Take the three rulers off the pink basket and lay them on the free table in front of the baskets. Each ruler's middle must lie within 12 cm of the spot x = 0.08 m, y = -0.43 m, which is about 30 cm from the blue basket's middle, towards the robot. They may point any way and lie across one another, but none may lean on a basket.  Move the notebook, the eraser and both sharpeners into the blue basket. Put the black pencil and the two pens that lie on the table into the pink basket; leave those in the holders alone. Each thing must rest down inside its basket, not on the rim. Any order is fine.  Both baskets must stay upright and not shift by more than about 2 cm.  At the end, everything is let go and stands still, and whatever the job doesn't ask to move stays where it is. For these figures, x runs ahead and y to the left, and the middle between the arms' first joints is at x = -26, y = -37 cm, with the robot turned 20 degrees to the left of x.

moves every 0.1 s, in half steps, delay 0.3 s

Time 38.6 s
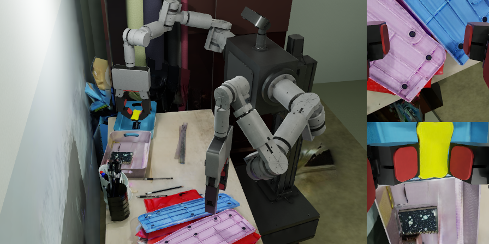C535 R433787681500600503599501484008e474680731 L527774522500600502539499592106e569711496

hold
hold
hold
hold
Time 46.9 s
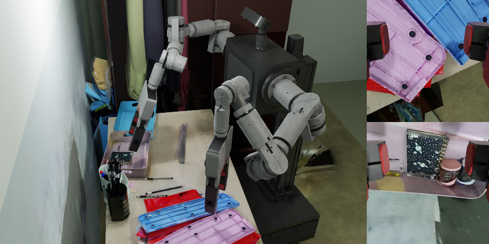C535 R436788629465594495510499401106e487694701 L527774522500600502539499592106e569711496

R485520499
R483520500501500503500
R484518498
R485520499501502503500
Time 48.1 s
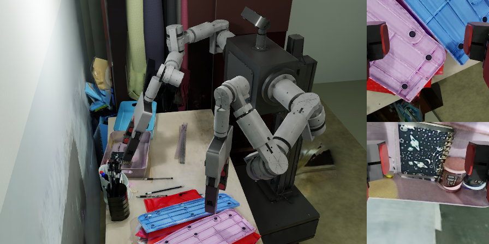C535 R428801628461592495511499401106e488703699 L527774522500600502539499592106e569711496

R498524499
R500518500
R500514500
R499510502500500500495
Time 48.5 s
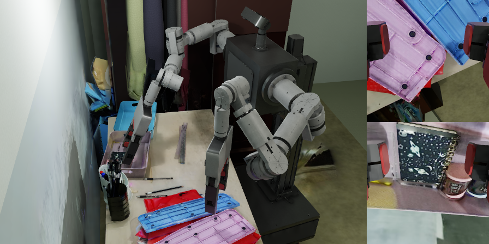C535 R427807629461592495510499401106e488706699 L527774522500600502539499592106e569711496

R501508503500500500495
R500506504500500500495
R498504506500500500495
R499506508500500500495
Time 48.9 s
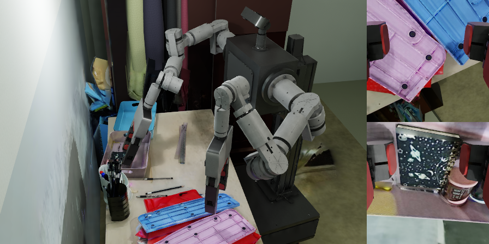C535 R427810629461592496510500401098e488708699 L527774522500600502539499592106e569711496

R501506509500500500495e493518508
R501504509500500500495e495518507
R498504510500500500495
R499504508500500500495
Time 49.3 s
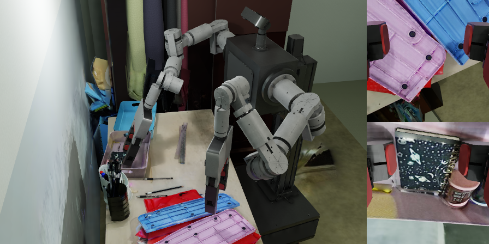C535 R427811629461592495511499401086e486709701 L527774522500600502539499592106e569711496

R502502507500502500495
R504500508500502500495
R504500506500500500495
R507500509500500500495
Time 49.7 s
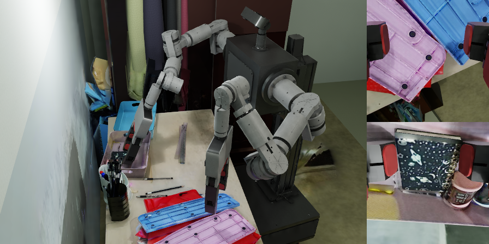C535 R428811631461592495511499401072e485711703 L527774522500600502539499592106e569711496

R509498510500500500495
R510498512502500501495
R510498512500500500509
R513498511
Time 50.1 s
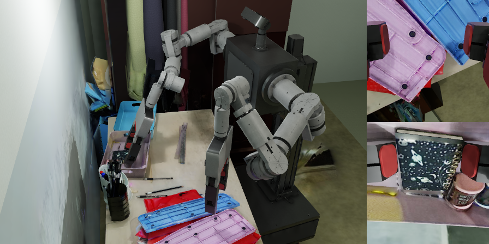C535 R429811632460592495511499401067e483712704 L527774522500600502539499592106e569711496

R517498513
R518500513
R517500513
R517500513
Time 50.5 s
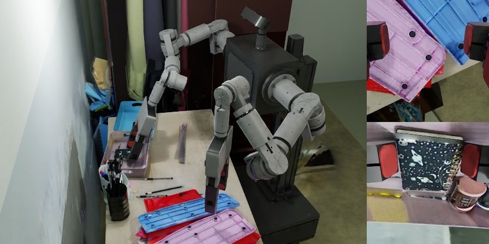C535 R432810634460592494511499401067e481712707 L527774522500600502539499592106e569711496

R517500513
R517500513
R518500513
R510496508502500501540
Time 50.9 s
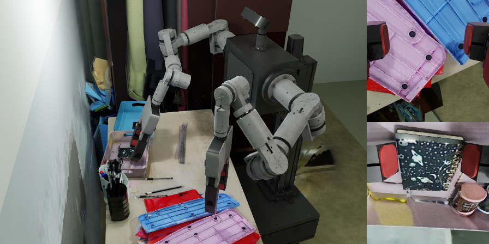C535 R436810636460592494511499401067e480713710 L527774522500600502539499592106e569711496

R500492504502502501540
R499492502500502500525
R500492500500500500510
R491486501
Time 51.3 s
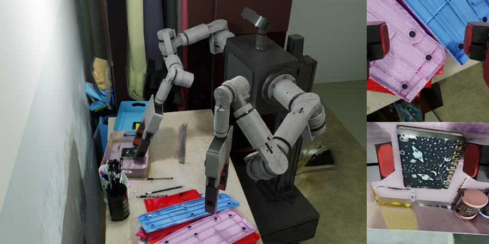C535 R439810639461592495510499401091e479713711 L527774522500600502539499592106e569711496

R483482500
R481478499501498498500
R483478500
R482478497500498494500e501490496
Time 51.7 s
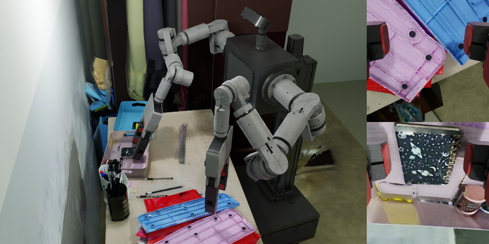C535 R437808639460592496510500400106e479711711 L527774522500600502539499592106e569711496

R482480496502496490500
R483478494502494490500
R486478491502492488500
R484478492504494489500
